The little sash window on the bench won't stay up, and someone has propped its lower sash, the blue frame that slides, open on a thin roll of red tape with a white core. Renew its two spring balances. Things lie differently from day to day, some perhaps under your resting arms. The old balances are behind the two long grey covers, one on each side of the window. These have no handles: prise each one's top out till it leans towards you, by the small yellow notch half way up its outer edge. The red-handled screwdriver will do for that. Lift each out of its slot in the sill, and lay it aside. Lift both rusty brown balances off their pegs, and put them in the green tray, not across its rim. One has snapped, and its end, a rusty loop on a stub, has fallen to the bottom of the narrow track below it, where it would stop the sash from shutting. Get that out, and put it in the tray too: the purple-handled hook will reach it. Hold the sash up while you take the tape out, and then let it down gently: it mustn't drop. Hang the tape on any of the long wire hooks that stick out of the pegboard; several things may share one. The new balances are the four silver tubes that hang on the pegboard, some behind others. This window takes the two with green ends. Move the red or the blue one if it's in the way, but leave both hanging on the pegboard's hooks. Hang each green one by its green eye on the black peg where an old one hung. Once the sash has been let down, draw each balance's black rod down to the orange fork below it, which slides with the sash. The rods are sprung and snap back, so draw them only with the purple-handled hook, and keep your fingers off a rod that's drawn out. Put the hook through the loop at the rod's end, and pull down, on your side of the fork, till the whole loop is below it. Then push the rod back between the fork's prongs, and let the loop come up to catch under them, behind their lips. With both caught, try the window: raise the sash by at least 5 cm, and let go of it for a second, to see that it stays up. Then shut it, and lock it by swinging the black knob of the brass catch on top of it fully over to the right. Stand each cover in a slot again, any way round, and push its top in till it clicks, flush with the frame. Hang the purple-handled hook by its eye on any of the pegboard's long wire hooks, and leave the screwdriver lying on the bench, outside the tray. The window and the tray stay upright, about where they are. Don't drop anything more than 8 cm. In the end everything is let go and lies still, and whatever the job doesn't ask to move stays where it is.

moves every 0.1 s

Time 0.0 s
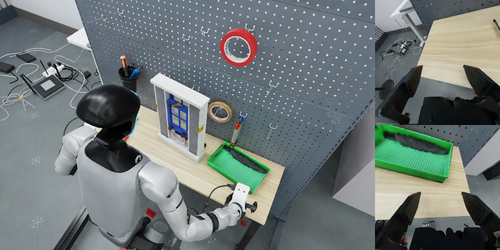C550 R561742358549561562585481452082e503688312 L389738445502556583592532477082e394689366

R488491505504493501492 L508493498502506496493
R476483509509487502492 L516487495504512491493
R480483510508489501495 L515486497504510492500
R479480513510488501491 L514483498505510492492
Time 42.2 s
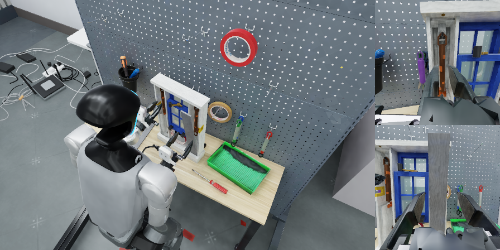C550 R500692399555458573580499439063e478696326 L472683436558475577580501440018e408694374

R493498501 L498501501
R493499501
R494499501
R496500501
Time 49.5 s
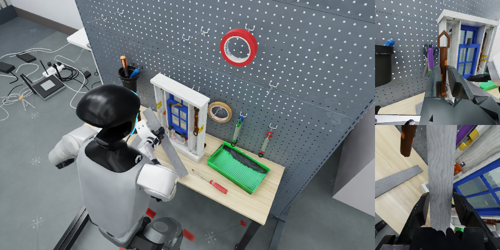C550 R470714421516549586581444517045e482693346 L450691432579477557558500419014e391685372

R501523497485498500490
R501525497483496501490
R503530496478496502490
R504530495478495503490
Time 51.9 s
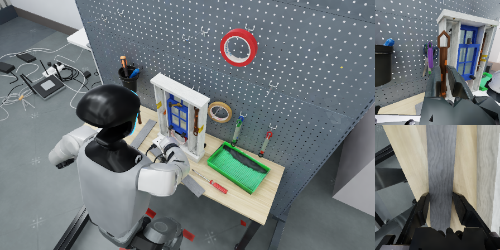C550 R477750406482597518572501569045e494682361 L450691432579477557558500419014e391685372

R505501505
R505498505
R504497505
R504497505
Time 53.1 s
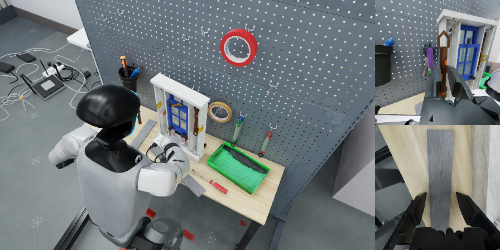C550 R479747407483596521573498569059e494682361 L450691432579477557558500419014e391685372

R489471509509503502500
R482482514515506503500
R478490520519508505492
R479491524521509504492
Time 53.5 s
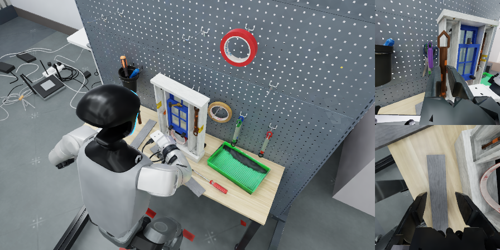C550 R474742412483591537578489562054e495685357 L450691432579477557558500419014e391685372

R483489527523509503491
R484487525523510503495
R486483523523510502493
R485481520522509503495
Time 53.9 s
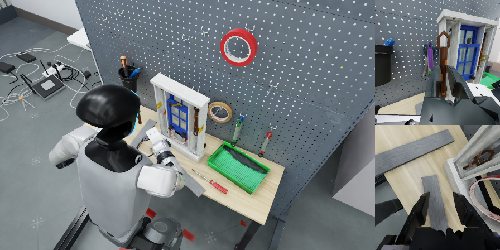C550 R470739419487578561585476548045e490689353 L450691432579477557558500419014e391685372

R487477516523509502493
R489475511523510502495
R491471506522510502493
R493468503522510503495
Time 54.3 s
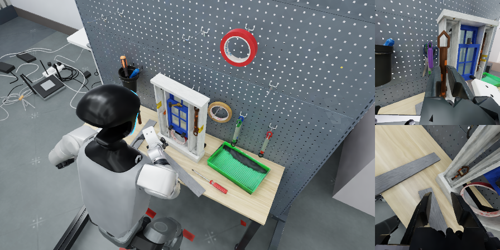C550 R468732422496561579590468529037e486693346 L450691432579477557558500419014e391685372

R497466500522510503494
R500464497523510503500
R505463495522511503494
R509464493521512504500
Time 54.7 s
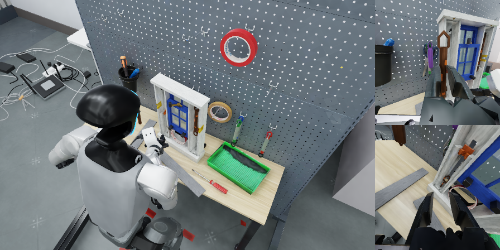C550 R471721421507540591593465508030e485695338 L450691432579477557558500419014e391685372

R513464493521512504500
R516464491521512504500
R520465491521513504500
R522466489520513505500
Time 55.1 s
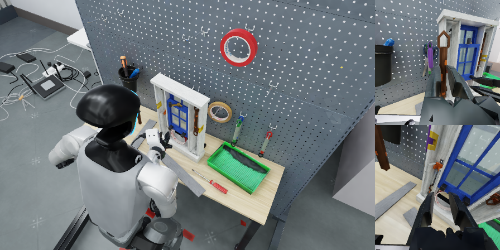C550 R478711419522518596594469485028e484696332 L450691432579477557558500419014e391685372

R524466489520513505500
R526466487520513505500
R527466486520513505500
R528467484520513504500
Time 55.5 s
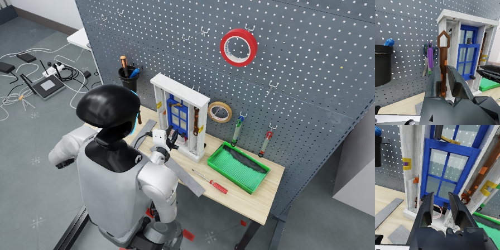C550 R489700415537498593591479463028e485696328 L450691432579477557558500419014e391685372

R528468482520514504500
R529469480520514504500
R528471480519513505500
R528472481518512504500
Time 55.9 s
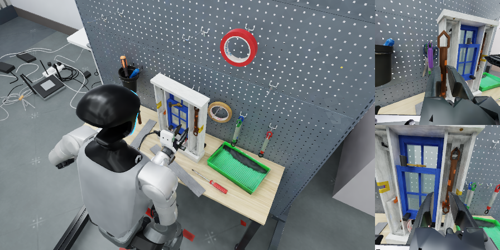C550 R500689409552479582583493445028e485696327 L450691432579477557558500419014e391685372

R519480490512507503490
R512489498506503502490
R506495503502500502494
R504498504
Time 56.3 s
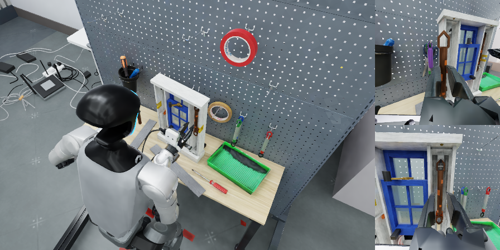C550 R505684409557473577580498440019e486696328 L450691432579477557558500419014e391685372

R503499504
R503499505
R503500505500500502500
R501501502
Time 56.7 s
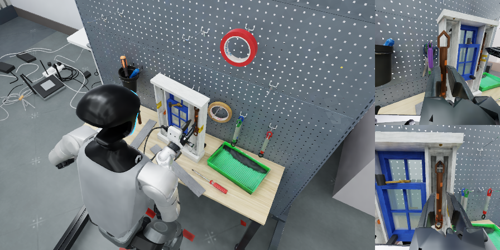C550 R507683410557472577580498440019e487696329 L450691432579477557558500419014e391685372

R499503501
R497502499
R497502499
R496501499
R496501499
R497501499
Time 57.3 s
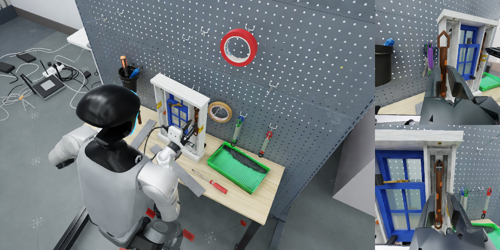C550 R507683410558473577580499440019e487696330 L450691432579477557558500419014e391685372

R498501500
hold
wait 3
R501500504
R503500507
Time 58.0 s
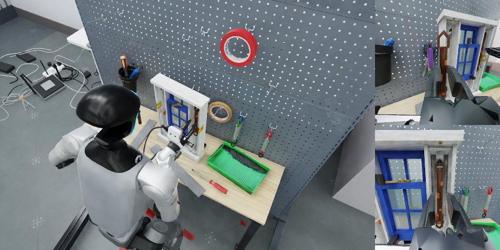C550 R507684411558473577580500440019e487696330 L450691432579477557558500419014e391685372

R505499510
R507498509
R508497509
R508497508
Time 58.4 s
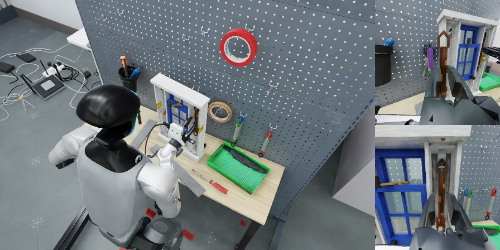C550 R508683414557474578580500441019e488696333 L450691432579477557558500419014e391685372

R508497509
R508497509
R506498506
R504499503
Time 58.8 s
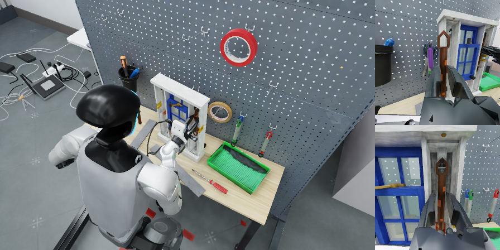C550 R510682416557474578580500440019e489695335 L450691432579477557558500419014e391685372

R502499501500500500482
R501498501500500499482
R501498501500499499487
R501498501500499499487
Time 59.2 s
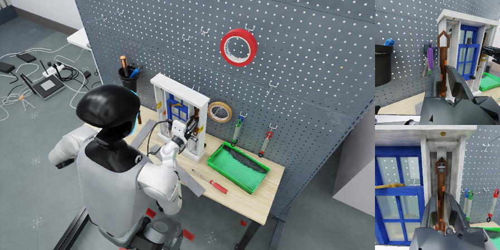C550 R511682416558474578580500440014e489695335 L450691432579477557558500419014e391685372

R501498501501500499487
R500492501
R500486500
R500488499
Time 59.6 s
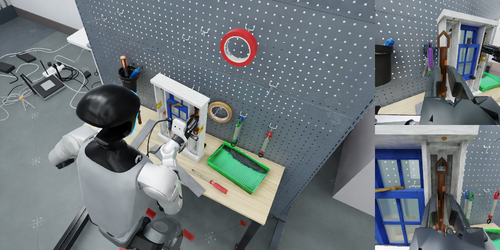C550 R511680417557474578580500441014e489695335 L450691432579477557558500419014e391685372

R500492499
R497497495 L512505494495501497490
R494498490 L525509487490502493490
R492498489 L528510485490503492490
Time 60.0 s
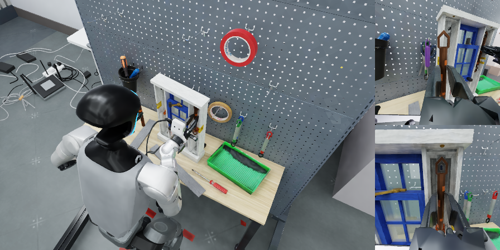C550 R510680415558474578580500441014e489696334 L453692431578477558558493419014e392687372

R487498482500500499490 L531511482489503492490
R483499475 L533511480488503492490
R483498476 L530511481489503493490
R491505483496498494490 L532509480489504493490
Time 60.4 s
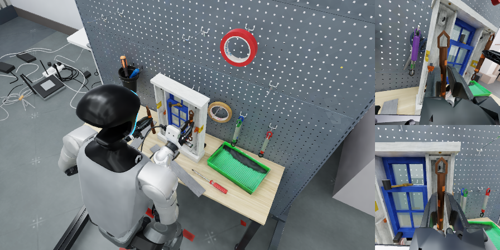C550 R505681408558476578580500440014e486696327 L464696426577477560555476420014e398691369

R498515488492498491490 L534509478488504492490
R501518491491498491490 L531510480489504493490
R504521492490498491490 L532509478489504493490
R507525492488497490490 L534509477488504493490
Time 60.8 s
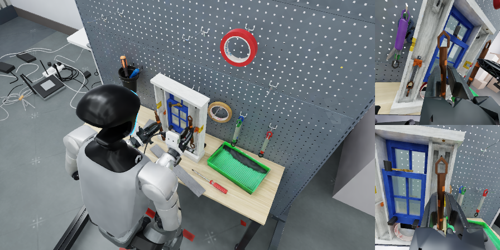C550 R505687405552479583582484444014e489695322 L475699420576478561550459424014e406695366

R507523493490497491490 L532507478489504493490
R509524492489498490490 L533506476488504493490
R510526490488497489490 L536506474487504493490
R509523490489497490490 L533504475489505493490
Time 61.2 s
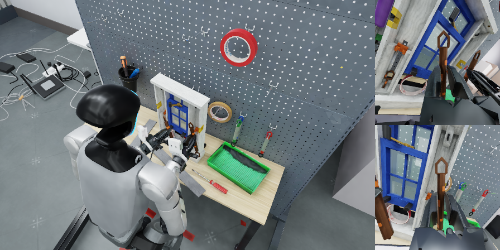C550 R508695403547485587581470450014e493694318 L483701415574480564545445430014e413697363

R512525488487497490490 L522503482494504497490
R514528487485497488490 L511500488498504499490
R518533484482497486490 L507498492
R520533483481497487490 L506497492500503499490
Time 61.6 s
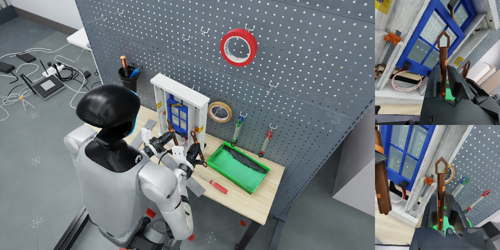C550 R512706399541496591578449463014e498691314 L487702412575482563543440432014e415697361

R523531484480497488490 L506496493
R524528485480497488490 L506496493
R528526488480498489490 L505497494
R530525490479499489490 L503498496
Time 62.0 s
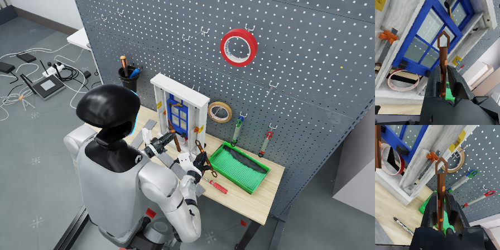C550 R519716395536513592571432482014e504688312 L488702411576482562541440432014e416697361

R534522495479500490490 L502498498
R536520499479500491490
R539518502478501492490
R541518503477502493490
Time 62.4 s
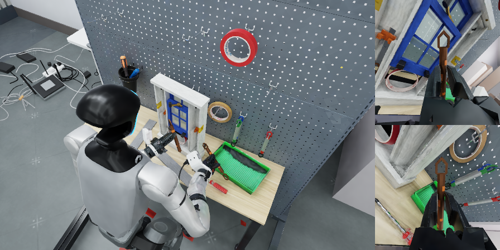C550 R529722396535532588564423502014e509686316 L489701410576481562541440431014e416697361

R543518504477504493490e513497521
R544519504477505493490e512497525
R546519502477506493490
R546517501478507493490
